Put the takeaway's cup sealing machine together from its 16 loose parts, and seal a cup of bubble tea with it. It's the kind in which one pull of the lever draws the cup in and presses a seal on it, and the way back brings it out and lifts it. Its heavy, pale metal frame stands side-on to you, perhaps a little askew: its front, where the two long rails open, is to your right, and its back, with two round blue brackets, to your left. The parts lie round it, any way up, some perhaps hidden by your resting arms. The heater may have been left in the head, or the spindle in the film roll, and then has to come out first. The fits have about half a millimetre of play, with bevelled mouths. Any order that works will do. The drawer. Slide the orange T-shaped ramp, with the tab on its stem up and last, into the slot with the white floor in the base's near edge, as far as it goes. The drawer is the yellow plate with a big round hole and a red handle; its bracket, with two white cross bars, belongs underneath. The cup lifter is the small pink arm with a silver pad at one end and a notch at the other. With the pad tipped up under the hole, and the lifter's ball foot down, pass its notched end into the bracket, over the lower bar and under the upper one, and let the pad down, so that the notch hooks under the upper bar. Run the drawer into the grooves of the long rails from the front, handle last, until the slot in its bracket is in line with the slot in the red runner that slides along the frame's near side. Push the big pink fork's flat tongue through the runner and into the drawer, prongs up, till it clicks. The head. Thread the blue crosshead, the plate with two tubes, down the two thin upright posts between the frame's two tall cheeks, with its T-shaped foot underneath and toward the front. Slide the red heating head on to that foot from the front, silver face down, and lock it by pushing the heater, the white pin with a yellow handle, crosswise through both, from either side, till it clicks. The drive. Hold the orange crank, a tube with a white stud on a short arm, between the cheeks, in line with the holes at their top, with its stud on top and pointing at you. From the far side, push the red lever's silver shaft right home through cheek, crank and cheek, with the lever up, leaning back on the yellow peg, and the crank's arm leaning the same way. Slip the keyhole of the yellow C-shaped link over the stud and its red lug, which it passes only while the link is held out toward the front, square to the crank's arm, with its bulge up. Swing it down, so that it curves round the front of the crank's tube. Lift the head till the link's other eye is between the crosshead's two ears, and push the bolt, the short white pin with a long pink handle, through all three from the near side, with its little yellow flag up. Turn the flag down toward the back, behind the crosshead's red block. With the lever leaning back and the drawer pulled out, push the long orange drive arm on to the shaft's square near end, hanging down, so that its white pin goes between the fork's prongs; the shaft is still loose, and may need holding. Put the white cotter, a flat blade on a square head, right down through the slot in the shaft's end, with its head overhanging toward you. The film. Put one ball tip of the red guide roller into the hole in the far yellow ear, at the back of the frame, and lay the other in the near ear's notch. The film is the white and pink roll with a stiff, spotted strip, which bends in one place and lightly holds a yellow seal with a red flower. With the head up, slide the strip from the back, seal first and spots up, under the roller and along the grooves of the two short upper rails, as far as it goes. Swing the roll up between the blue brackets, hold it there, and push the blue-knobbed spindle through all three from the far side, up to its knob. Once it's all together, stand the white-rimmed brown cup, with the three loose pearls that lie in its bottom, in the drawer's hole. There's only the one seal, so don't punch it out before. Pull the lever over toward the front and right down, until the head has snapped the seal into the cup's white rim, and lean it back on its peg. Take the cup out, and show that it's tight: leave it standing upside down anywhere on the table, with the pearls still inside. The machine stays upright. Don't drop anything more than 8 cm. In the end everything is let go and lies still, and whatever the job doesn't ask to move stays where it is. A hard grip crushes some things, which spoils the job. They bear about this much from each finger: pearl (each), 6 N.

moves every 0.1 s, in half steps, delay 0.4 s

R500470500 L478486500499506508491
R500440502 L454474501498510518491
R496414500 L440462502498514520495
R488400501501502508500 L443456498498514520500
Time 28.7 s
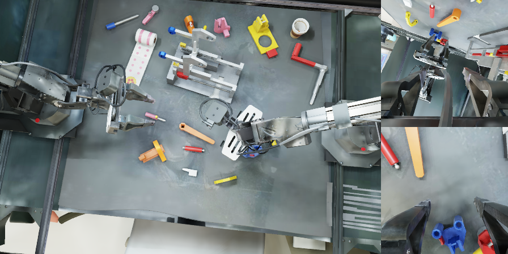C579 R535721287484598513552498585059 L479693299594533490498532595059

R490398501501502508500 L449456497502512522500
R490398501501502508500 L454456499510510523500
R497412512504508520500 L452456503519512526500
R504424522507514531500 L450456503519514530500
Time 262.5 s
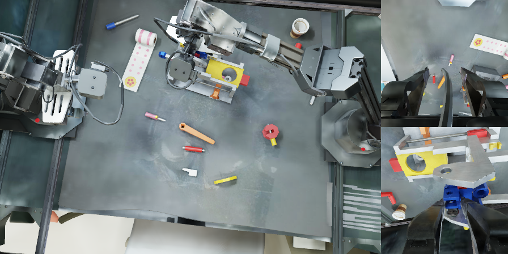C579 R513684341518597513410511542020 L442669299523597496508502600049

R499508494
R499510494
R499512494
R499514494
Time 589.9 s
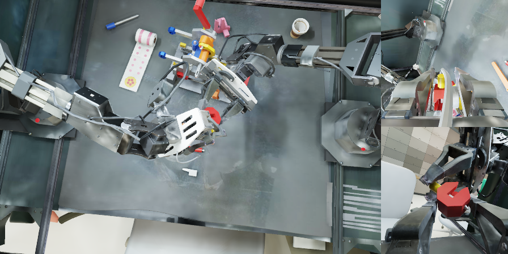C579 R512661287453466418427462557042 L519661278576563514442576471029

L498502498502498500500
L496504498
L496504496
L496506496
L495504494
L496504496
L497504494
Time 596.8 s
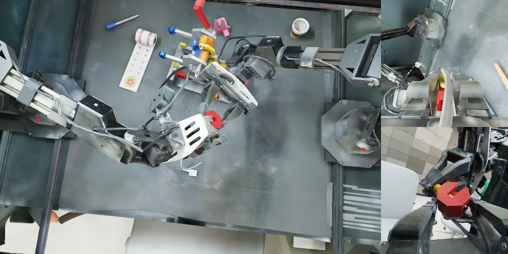C579 R512661284455466417426462555042 L521660275576562518444578472006

R495500513 L498500462
R495500513 L496502462
R497500510 L498502464
R495500513 L496502462
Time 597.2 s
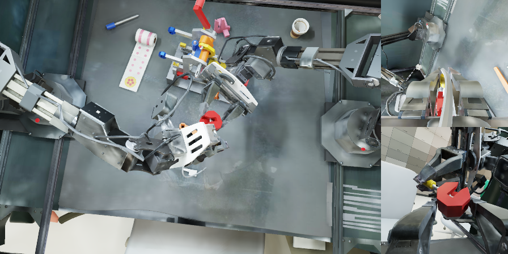C579 R512661284455466417426462556042 L522660271577562517444578473007

R495500513 L496504462
R495500513 L498498464
R497500510 L498500464
R497500510 L497500468
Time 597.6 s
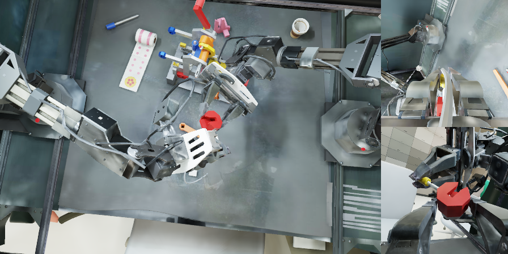C579 R512661285455466417426462556042 L523660268577562517443578473007

R497500510 L496498480
R496504504 L501492494
R496504502 L502490500
R496504502 L502490500
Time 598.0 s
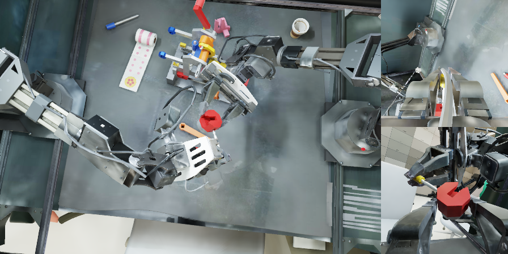C579 R512661286455465418427462557042 L522661263576563516442577473007

R496504500 L502490500
R496504502 L502490500
R498502502 L502490500
R498504502 L502490500
L502490500
L502490500
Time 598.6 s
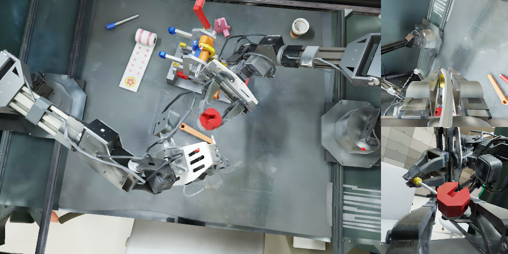C579 R512661286454465418427462557042 L522661263576563515442577473007

L502490500
L502490500
L502490500
L502492500
L502494500
L500496500
hold
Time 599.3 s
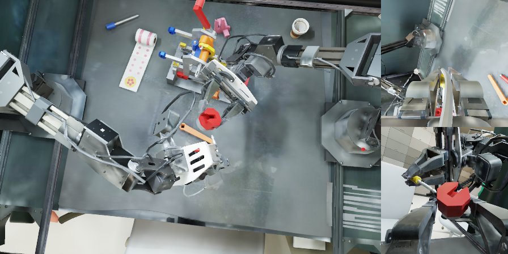C579 R512661286454466418427462557042 L522660263576563515442577473007

hold
hold
L503500486498498504490
L505504471497498508494
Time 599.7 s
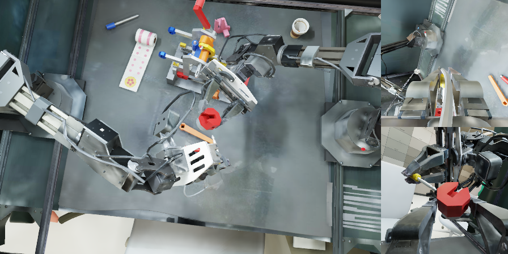C579 R512661286454466418427462557042 L522660263577563515443577472007

R528504501495508494490 L493522473496496517495
R558510500491514487490 L482536480494496523495
R576512500488520485490 L475546488493494527495
R555510503491516489490 L481534492496496519495
R556514500491514489490 L477542494496498517495
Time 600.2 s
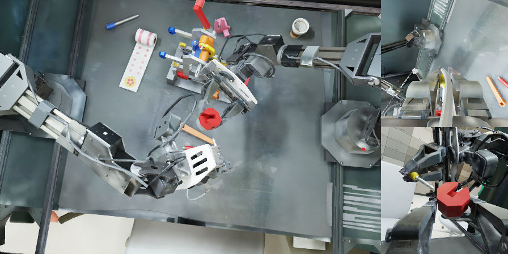C579 R513662286452466419427464558042 L523661260574566515440574469006

R566516501489516487490 L471556491494496519495
R577518502488520485490 L461574492494496523495
R555514503491516489490 L469560495498496518495
R556516500491514487490 L467562493498498518495
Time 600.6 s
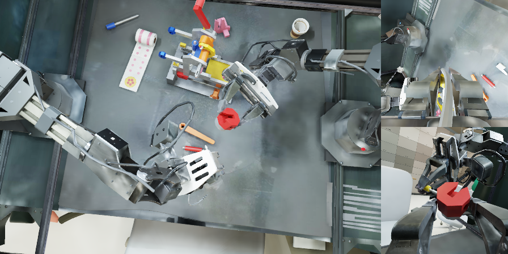C579 R524663286442466426431473567042 L519667258565575514433565464006

R566520499488516485490 L463570492496496519495
R577522502486520483490 L457578490496496521495
R554520501489514487490 L467560491498498516495
R556520500489514487490 L467560493497498514495
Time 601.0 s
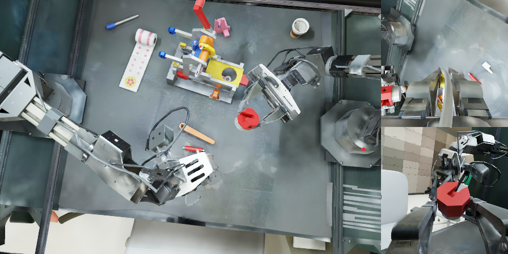C579 R536664286433466434436482575042 L514675257557581513428557460006

R566524499486516483490 L463568494496496517495
R579524502484518482490 L457580492496496521495
R556520500488512485490 L465560491497498514495
R528516497491506491490 L463564494498496516495
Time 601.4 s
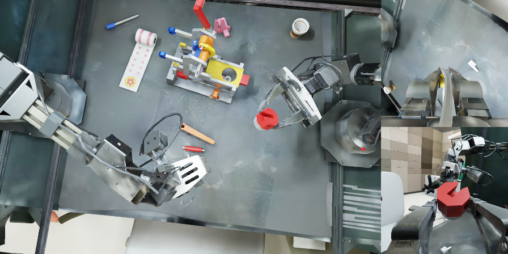C579 R547667287424468443443490582042 L509685255549586512424549457006

R510512495493500495490 L459572492496496519495
R502510496496498496490 L453584491494496521495
R502510496496498496490 L451586493494494523495
R500510498496498496490 L451584491494494523495
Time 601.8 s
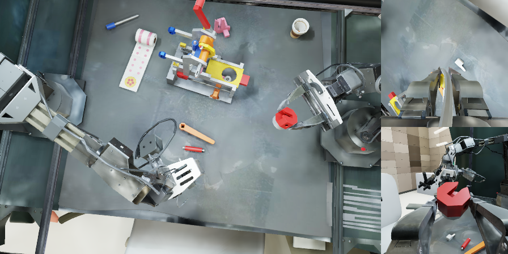C579 R557668288417471452451497587042 L504695254542590510421541454006

R500510496494498497490 L451584491494494523495
R500510498496498496490 L451578493494494525495
R500510498496498496490 L455572494494494525495
R500510498494500497490 L461560496496494521495
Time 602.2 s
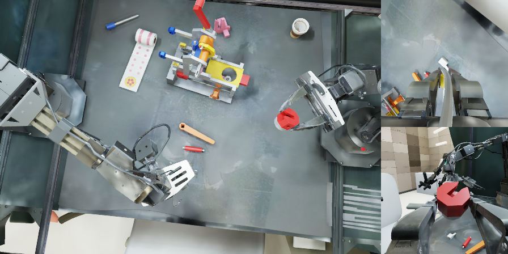C579 R558669287417471452450498587042 L497707252531595507419530450006

R500510498494500497490 L468552499496496519495
R500510498496498496490 L472544503498496516495
R500510498 L479532506499498512495
R500510496 L481528508499496512495
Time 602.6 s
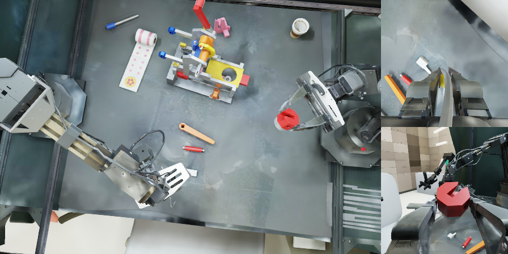C579 R558669287417471452450498587042 L491718250520598504418519446006

R500510498 L481526508497496514495
R500508498 L483526508498496516495
R500508498 L485526512498494516495
R500510498496498496490 L487524507498494516495
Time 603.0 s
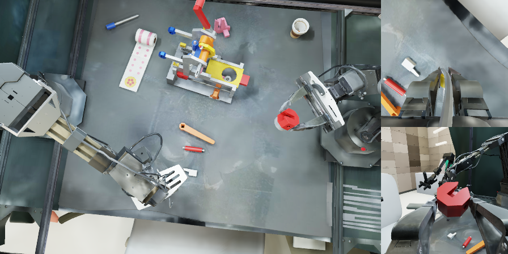C579 R558669287417471452450498587042 L488722248514599502417513445006

R500510498 L488518505495494515495
R498508500 L490514505497494512495
R498510500 L494510505499496508495
R498510500 L496506504
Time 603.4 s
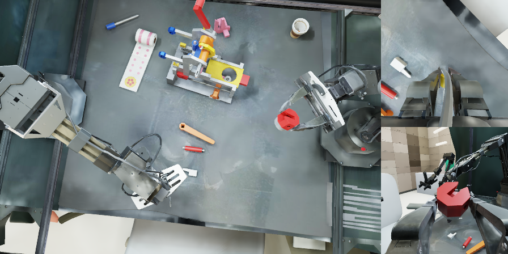C579 R558669287417471452450498587042 L485726248506600501417505444006

R498510500 L499502506
R500510500 L499502506
R498510500494500497490 L497504506
R500506500 L498502504
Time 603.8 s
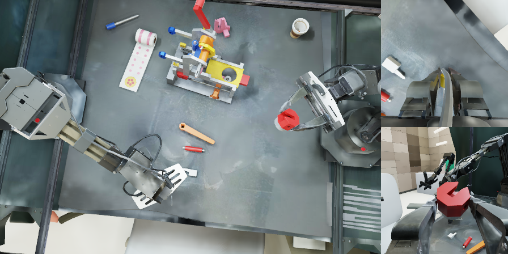C579 R558669287417471452450498587042 L485727248502600500418501443006

R500506498 L499504506
R500506498 L499502506
R500506498 L500502504
R500506498 L498502504
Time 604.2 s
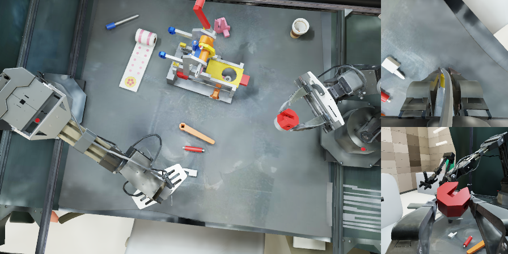C579 R558669288417471452450499587042 L484727248501600500418501443006

R502506496
R502506498
R500506498
R500506498
R500508496
R502506496
R502506496
R502506498
R500506498
R500506498
R502508496
R500508498
R500506498
R502506496
R502508498
R500506498 L498506500
R500506496 L500510500
R500506496 L502512500
R502508498 L500516498
R500506498 L500510498
R502508496 L500506500
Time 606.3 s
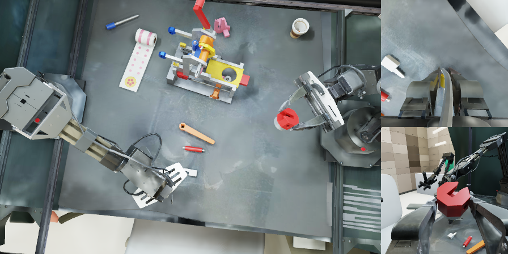C579 R558669288417471453451499587042 L484728249501600500419500442007

R500506496
R500506498
R500506498
R502508498
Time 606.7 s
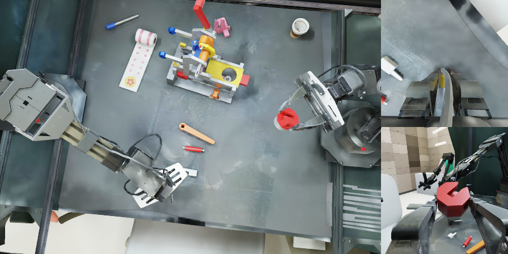C579 R558669288417471453451499587042 L484730249500600500419500442007

R502508498
R500506496
R500506496
R500506498
R500506498
R500506498
R502508498 L500500500
R500506498
R502506496
R500508496 L502500500500500500524
R500506498 L500500500500500500524
R500506498 L502500500500500500517
R500506498
R502506496
R500506498
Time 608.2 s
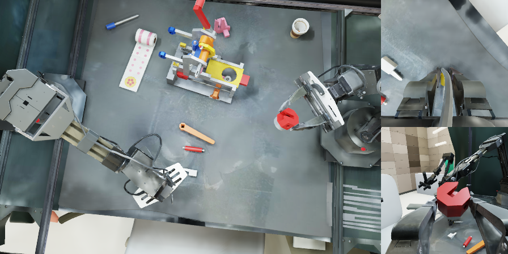C579 R558669288417471453451499587042 L484730249500600499419500442026

R500506498
R500506498
R500506498
R502506496
R502504496
R500504498
R500504498
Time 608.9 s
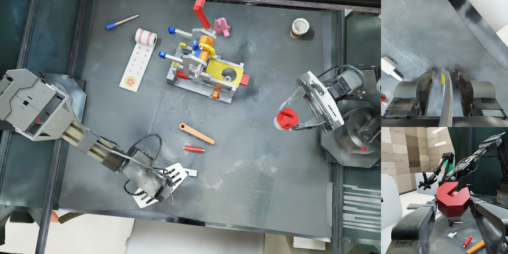C579 R557669288417471453451500587042 L484730249500600499419500442028

R502504498
R502504496
R502504496
R502504496
R500504498
hold
R500504498
R502504498
R502504498
R502504498
R502504496
R500504496
R500504498
hold
hold
R502502498
R502502498
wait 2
R484516520503500494490 L500490500
R470532541507500487490 L498480500
R461538556511502485490 L500472500
R458538565513504485490 L502462496
R456538567512504483490 L501454494498504496500
R458538565512504483490 L503450492497506494500
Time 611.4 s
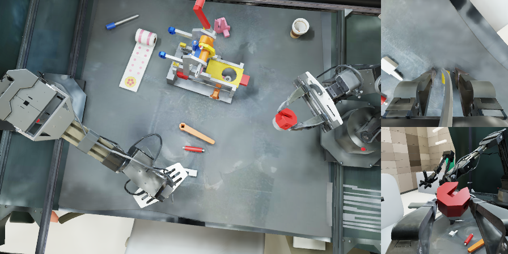C579 R556672289416475452449502586042 L484730250499600500419500442028

R458538566511504485490 L502456496499516494500
R456538567511504485490 L500464498499524494500
R458536566511504485490 L496468496499528494500
R458536566512502483490 L494466501499530494500
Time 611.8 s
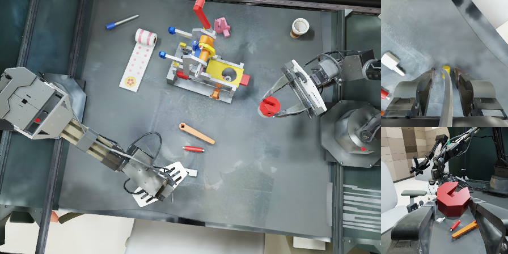C579 R548679300413487452451501587042 L484726250499600501418499443028

R457536569512504483490 L486468505501532494500
R458534566513504485490 L483472508504530496500
R458532566513504485490 L481470510504530496520
R457534569513504485490 L479468514504532496520
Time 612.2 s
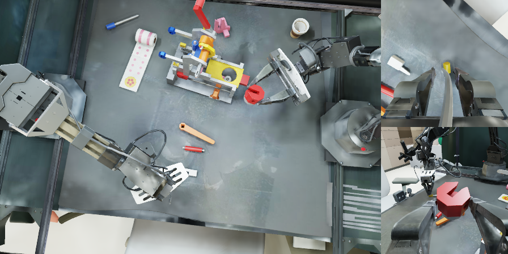C579 R541686310412498452452501588042 L484723251501600501410501456028

R458532566513502485490 L477468514502532496511
R456532567513502485490 L476464517502532496500
R456530567513502485490 L474464519504530496500
R456530563513502487490 L472464519504530496500
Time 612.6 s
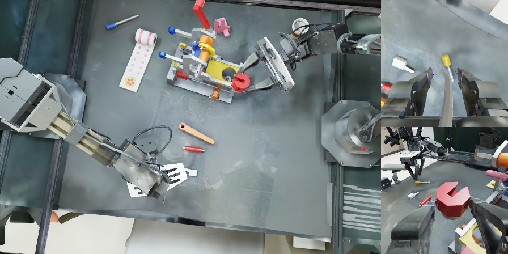C579 R534694320412511454454501589042 L482720254502600503404503473047

R470512541509502493490 L466460525504536496500
R482498518508500499490 L463452534503542494500
R491490507 L458448538505544493500
R490486505 L456446543506544495500
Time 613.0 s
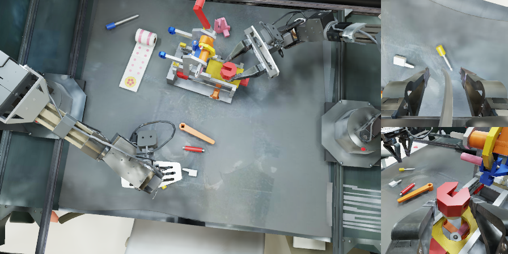C579 R528701332413522456455502589042 L479716257504600504400505491048

R492486505 L452446547506544495500
R492486503 L453446549506544495500
R492488505 L453446551508544495500
R492486505 L453446551508544495500
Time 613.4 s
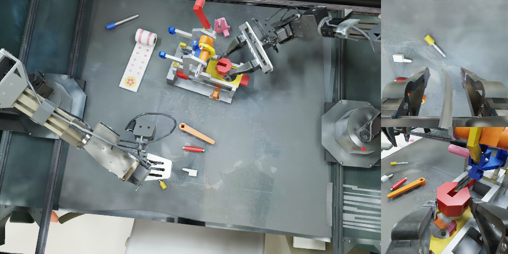C579 R527703334413525457456501590042 L473708263508600505402507519048

R492488505 L453448551506542495500
R492486503 L453450553506542495500
R492486505 L455452553508542495500
R492486503 L455452551508544495500
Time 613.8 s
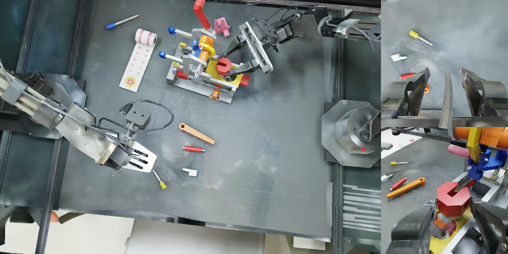C579 R527703334413525457455501590042 L465698272511599505411508546048

R492486503 L457454549508544497500
R492486505 L458454546506544497500
R492486503 L460460544506542497500
R492486503 L460462542508542497500
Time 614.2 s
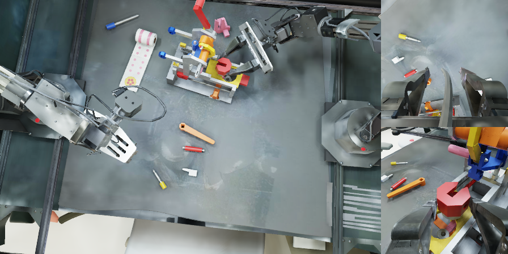C579 R527703334413525457455501590042 L457689280515599504428508568048

R494488503 L464464538508542497500
R496488502 L467470533506540497500
R496490502 L478482522504528500500
R496490504 L482486518504526500500
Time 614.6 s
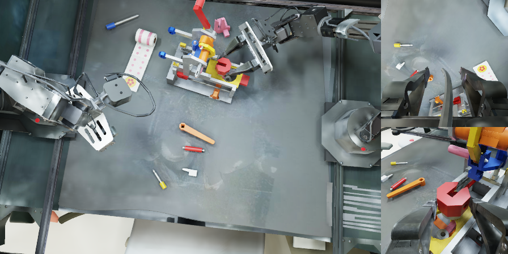C579 R526702334413525457455500589042 L450681288518598503449507586048

R498492502 L483488516506528499500
R498492502 L483488516504526500500
R500492500 L491494509502516502500
R498492500 L493496507502516500500
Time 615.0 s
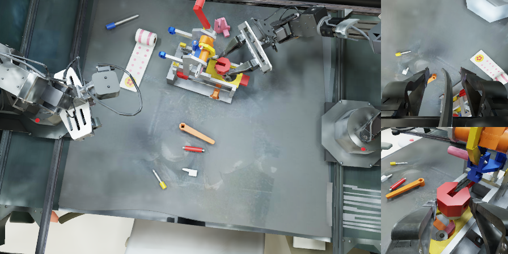C579 R526702334413525457455500589042 L446676293520598501469506595048

R498494500 L495494507504520500500
R498492500 L492492505504522500500
R500492502 L495494507504520500500
R500492502 L498496502502514500500
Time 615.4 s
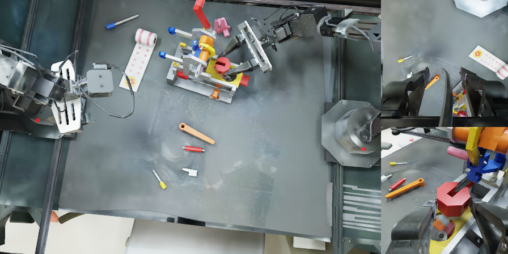C579 R526702334413525457455500589042 L443674296521598500481504598048

R500492502 L498494502504522498500
R498490502 L496494502504534498500
R498492502 L498494502502526498500
R500494502 L500500500502510500500
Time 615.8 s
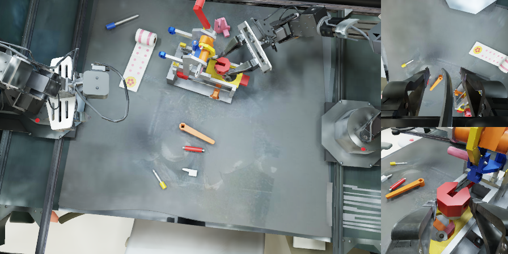C579 R526702334413525457455500589042 L442672297522598499493503600048

R500494502
R500494502 L502502496
R500494502 L502502496
R500496502 L502502496
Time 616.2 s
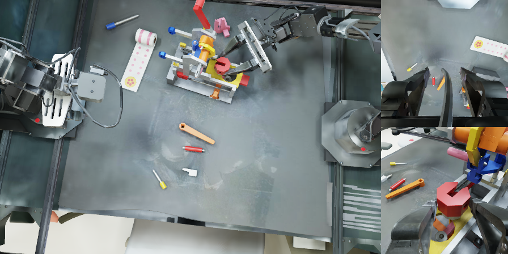C579 R526702334413525457455500589042 L441671298523597497507501600048

R500496502 L502502496
L502502496
L504502496
L504502496
L504502496
L502502496
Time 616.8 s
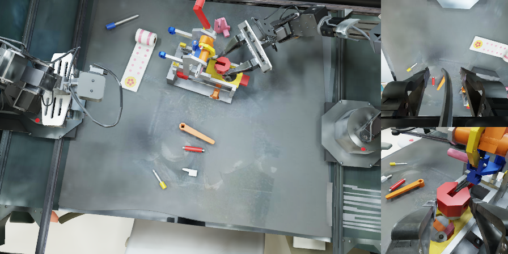C579 R526701334413524457455499589042 L441671298523597497507501600048

L502502496
L502502496
L502502496
L504502496
L504502496
L502502496
L504502496
L504502496
L502502496
L502502496
L502502496
L502502496
L502502496
L502502496
R494500501 L504502496
R488498503 L502502496
R488498503 L502502498
R486502501 L502502498
R484502502 L502502498
R484504502498502500490 L502502498
R484508502 L502502498
R484510502
